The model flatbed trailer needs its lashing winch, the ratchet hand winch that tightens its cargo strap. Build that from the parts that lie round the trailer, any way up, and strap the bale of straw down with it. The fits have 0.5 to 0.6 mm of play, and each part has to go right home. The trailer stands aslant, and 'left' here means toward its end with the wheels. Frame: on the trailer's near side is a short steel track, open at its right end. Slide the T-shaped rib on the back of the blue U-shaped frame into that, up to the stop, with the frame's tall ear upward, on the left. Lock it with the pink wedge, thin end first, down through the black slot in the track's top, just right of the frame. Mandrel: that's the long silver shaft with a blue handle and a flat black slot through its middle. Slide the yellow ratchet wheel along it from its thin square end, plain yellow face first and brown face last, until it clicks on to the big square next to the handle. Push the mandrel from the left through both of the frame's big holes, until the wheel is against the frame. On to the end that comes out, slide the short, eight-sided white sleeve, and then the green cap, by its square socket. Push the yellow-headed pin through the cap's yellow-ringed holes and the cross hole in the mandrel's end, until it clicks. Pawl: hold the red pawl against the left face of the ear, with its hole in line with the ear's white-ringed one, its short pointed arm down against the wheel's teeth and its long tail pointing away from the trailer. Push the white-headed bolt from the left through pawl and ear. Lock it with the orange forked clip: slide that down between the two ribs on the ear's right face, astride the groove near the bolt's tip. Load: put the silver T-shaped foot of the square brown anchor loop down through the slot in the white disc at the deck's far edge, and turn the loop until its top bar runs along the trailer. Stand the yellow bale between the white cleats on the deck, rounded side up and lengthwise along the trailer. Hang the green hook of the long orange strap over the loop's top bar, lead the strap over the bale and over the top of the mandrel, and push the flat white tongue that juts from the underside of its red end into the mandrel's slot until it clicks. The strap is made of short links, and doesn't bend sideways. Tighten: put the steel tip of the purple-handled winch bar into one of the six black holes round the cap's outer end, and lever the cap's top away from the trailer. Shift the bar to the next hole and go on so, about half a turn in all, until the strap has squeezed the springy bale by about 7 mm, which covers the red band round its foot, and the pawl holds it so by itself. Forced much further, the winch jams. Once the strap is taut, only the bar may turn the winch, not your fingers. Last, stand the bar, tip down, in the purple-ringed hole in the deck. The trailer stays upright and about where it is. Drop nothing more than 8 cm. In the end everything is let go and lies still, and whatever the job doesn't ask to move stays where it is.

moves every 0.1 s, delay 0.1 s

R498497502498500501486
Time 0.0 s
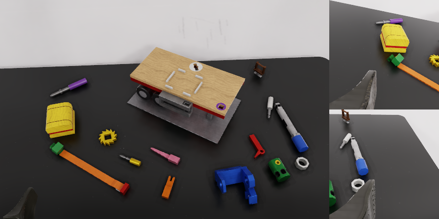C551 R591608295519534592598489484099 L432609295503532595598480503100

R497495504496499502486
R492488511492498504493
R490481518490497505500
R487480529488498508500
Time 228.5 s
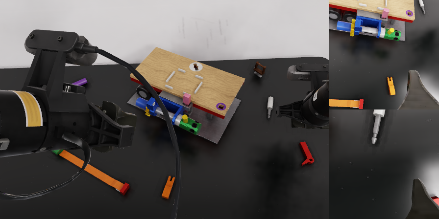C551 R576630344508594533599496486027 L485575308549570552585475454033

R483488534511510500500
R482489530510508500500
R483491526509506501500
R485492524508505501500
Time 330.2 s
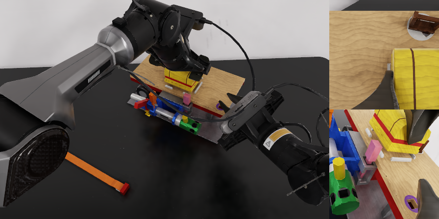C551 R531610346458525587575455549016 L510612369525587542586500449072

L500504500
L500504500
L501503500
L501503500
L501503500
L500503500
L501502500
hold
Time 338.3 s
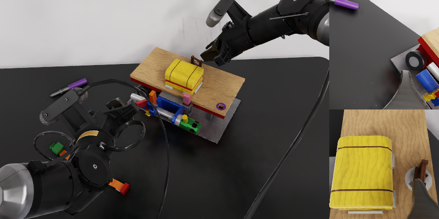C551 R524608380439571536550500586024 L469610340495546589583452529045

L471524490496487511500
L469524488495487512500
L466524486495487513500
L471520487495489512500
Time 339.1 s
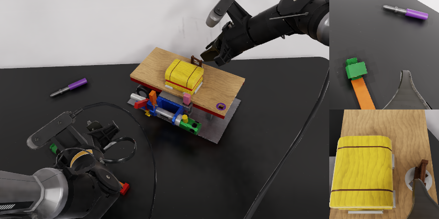C551 R524608380439571536550500586024 L451623334461548579580475555045

L483509489497494508500
L485508489497495508500
L485508489497495508500
L486507490497495508500
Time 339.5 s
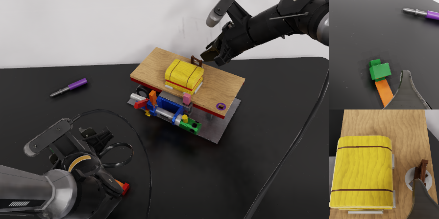C551 R524608380439571536550500586024 L447625332454547575578482560045

L487506490498496507500
L489505491498497506500
L490505492498497506500
L490505491498497506500
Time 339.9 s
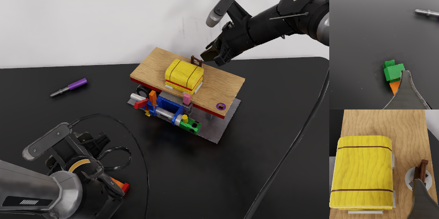C551 R524608380439571536550500586024 L444627331449546573577487562045

L490504491498496506500
L492503493498497505500
L494502494498498504500
L496501496
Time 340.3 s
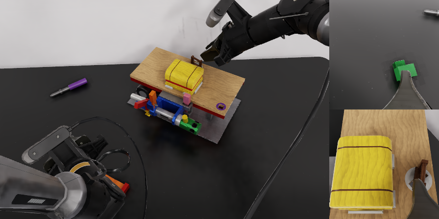C551 R524608380439571536550500586024 L442628329445545571576490565045

L497500496
L497500497
L497500497
L497500497
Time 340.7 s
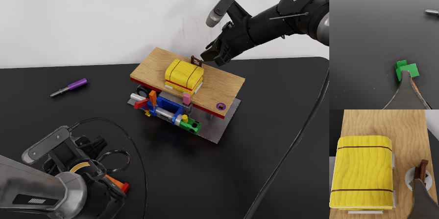C551 R524608380439571536550500586024 L442628329445545570575491565045

L498501497
L499501498
hold
hold
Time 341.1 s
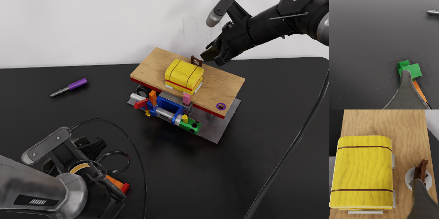C551 R524608380439571536550500586024 L442628329444544570575493565045

hold
R498502501 L497503502500499499500
R496504502 L495506505500497499500
R492508504 L490512510500494498500
R488511505 L489516514500492497500
R489507504 L493512513500494496500
R490505506 L495512513500496496500
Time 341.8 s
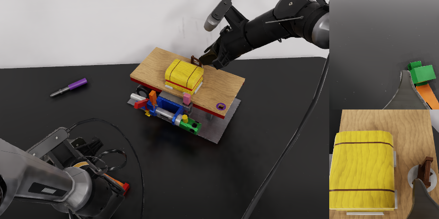C551 R522612380439572533549501587024 L437632330438545565570494571045

R490503507 L496511512500496496500
R491503509 L496511513500496496500
R493501508 L499507510501498496500
R493500507 L499507509501498497500
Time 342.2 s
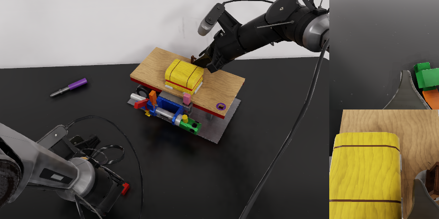C551 R520614381439572533549501587024 L435635332436547561567494574045

R493500507 L499506509501498497500
R492500507 L498507510501498497500
R492501507 L498507510501498496500
R494500506 L500505508501499497500
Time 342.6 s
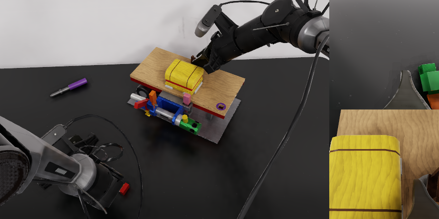C551 R518616381439572533549501587024 L434637333434547559565494576045

R494500506 L501504508501499497500
R494500506 L500504508501499497500
R495499506 L501503508502499497500
R496498505 L501503507502500497500
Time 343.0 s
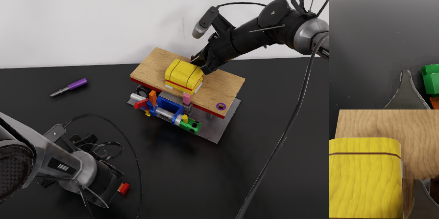C551 R517617382439572533549501587024 L433639334434548558563494577045

R497497505 L503501506502501497500
R497496505 L503501506501501497500
R498497503 L503501505
R499498502 L502500505
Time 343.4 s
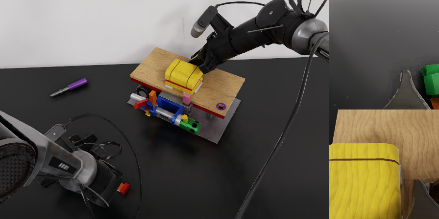C551 R516616383439571534549500587024 L433639334434548558563494577045

R500499501501500500475 L502500505501500498460
R500500500501500500475 L502499504501500499460
R500500500500499499488 L502499503501500499470
R500501498500499500494 L501499501501500500477
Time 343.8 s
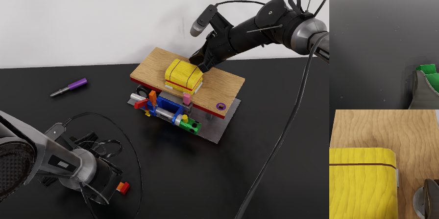C551 R517616384439571535550500587006 L433639335435549558563492577024

R500500498500499500494 L500499500500500500477
R500501498500499500494 L500499500500500500477
hold
hold
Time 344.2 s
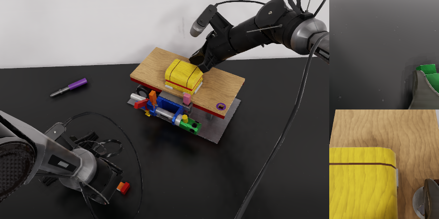C551 R517616384439571535550499587006 L433639335435549558563492577024

hold
hold
R500500499499500500514
R500500499499500500511
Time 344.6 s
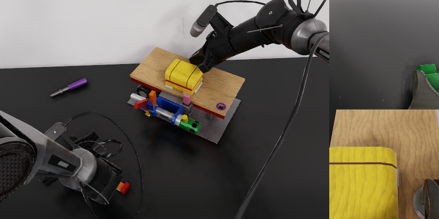C551 R516616383439571535550499587008 L433639335435549558563492577024

R500500499499500500508
hold
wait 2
R502498500 L501497500500501501490
R504496499 L501494500
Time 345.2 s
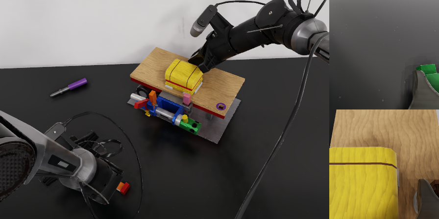C551 R516616383439571535550500587016 L433639336435549558563492577024

R508492497 L502487500498503503490
R511488496 L501480499498503505490
R514485495 L503473498498504507490
R514484495 L504468497498505507490
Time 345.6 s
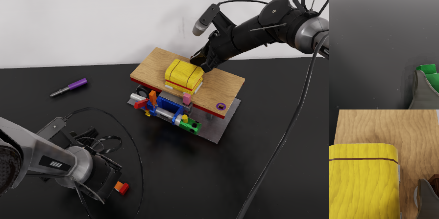C551 R519614382439571535550501587016 L434634336436547561567495574024

R514486495502500499500 L507463498500507507490
R513487495502501498500 L510460498501508507490
R512489495502502497500 L513459499502510507490
R511491495503503496500 L515460499502511506490
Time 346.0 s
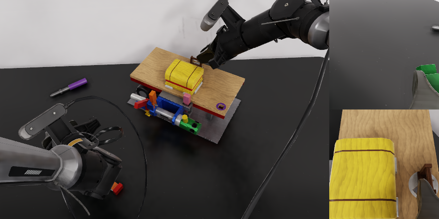C551 R522610380440572535550499586016 L438620337440543567574497568024

R509494497502503497500 L511471498502509505490
R510494499503505496500 L514472498502511505490
R512493501504507496500 L518470499503514505490
R509494501504506496500 L516476499502512504490
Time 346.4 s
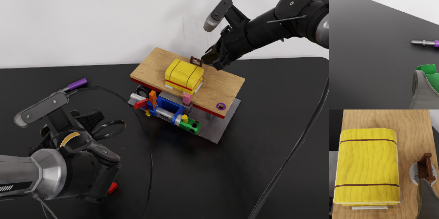C551 R525609378444574538553497585016 L443610337447539575581497559024

R512493501506507495500 L519475499503515505490
R516493500507509493500 L523473498503518505490
R524491499510512491500 L530470498505520505490
R529488498512514490500 L535470497506520505490
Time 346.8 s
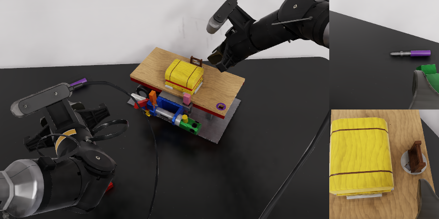C551 R529608376453576545559489580016 L450600337459534585590498544024

R522489500510511493500 L526481498504514504490
R524487501512510493500 L528483497504514504490
R527486500515511492500 L531481496504514503490
R523487500513509493500 L527484496503512502490
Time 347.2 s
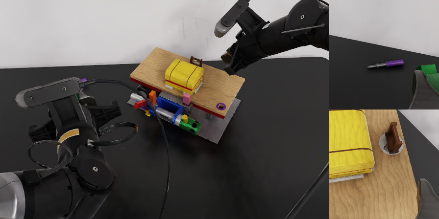C551 R538606374466574558567475570016 L459593336472528592595499530024

R524484501516509494500 L531484496502514502490
R526481500519509494500 L537482496502516501490
R527479499523508494500 L542482496501520500490
R526477499526505495500 L542483496501522500490
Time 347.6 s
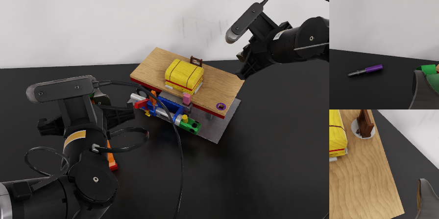C551 R547602373479566572570459558016 L468589335486526595599499515024

R518478499525502497500 L538486497501523500490
R509482500519499500500 L526491498501517500490
R505483499520496502500 L524493498500517500490
R498489495519491505500 L523495498500518501490
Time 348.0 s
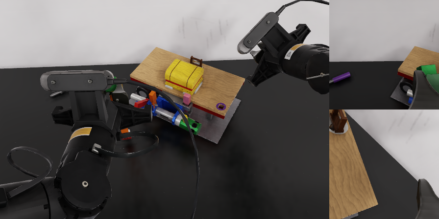C551 R551599372481550584570446548016 L478585334506526596600498494024

R492493491520487508500 L525496497500521501490
R484500487515483512500 L524497498501522501490
R478506485511481514500 L523498499502522501490
R478513483505481514500 L521499501502521500490
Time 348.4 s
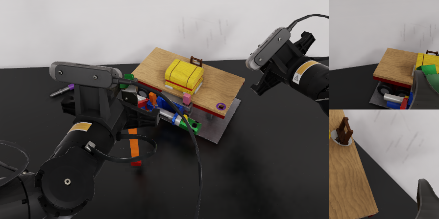C551 R548599368464533588568444548016 L485583334528525593596498472023

R479517482502482514500 L520499502501520500490
R485514486500486512500 L518500504498519500490
R489511490499489510500 L518501505496518501490
R494505494499494506500 L516501507491516504490
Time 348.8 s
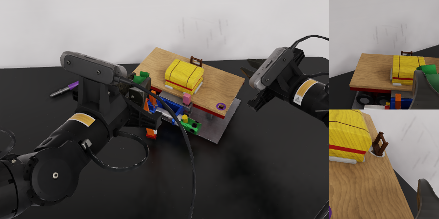C551 R543604364447527581566453559016 L491583335547526585588498452023

R496502497500497504500 L516502509488514506490
R498501498 L512506511485509509490
L508509512484504510490
L505509510487502509490
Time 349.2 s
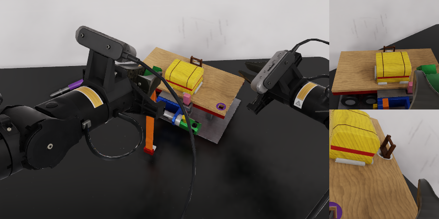C551 R542605363445526579565454560016 L495583338554540574581498442023

L503508509489499507490
L502507509490497506490
L502505511491495506490
L501504509493495505490
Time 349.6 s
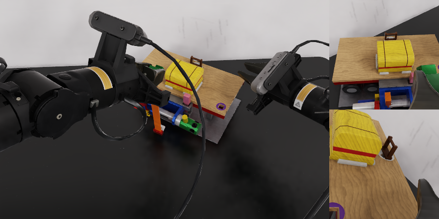C551 R542605363444525579566455560016 L495584341549552570583498444023

L502503508495495504490
L503503506495496503490
L503503504497497502490
L503503502
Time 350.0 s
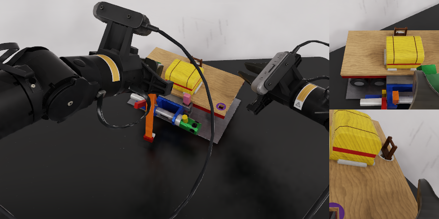C551 R542605363444525579566455560016 L494584343543557570586499449023

L503503501
L504502501
L504502501
L503502501
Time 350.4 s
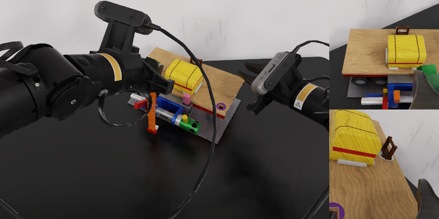C551 R542605363444525579566455560016 L495584344542558570586499449023

L502501500
hold
hold
hold
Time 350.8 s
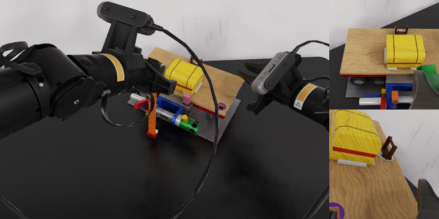C551 R542605363444525579566455560016 L495585344542558570586499449023

hold
hold
hold
hold
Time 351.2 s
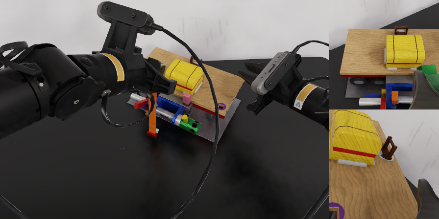C551 R542605363444525579566455560016 L495585344542558570586499449023

hold
hold
hold
hold
